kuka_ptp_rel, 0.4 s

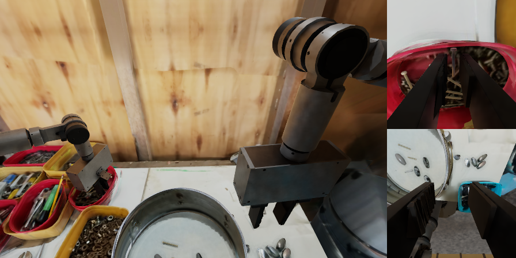R joints 43 61 14 -95 108 103 90, 450 -136 300, 1 1 -100, 12 -99 -1, 41. L joints -10 42 -11 -76 -85 82 53, 698 350 63, 1 0 -100, -97 25 -1, 15. Base. Camera 253 2 638, 82 1 -57, 0 -100 -1

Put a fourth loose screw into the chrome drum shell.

L: PTP_REL {A1 0.78, A2 0.65, A3 0.34, A4 1.39, A5 0.29, A6 -1.02, A7 0.55}
L: GRIP(0.0)
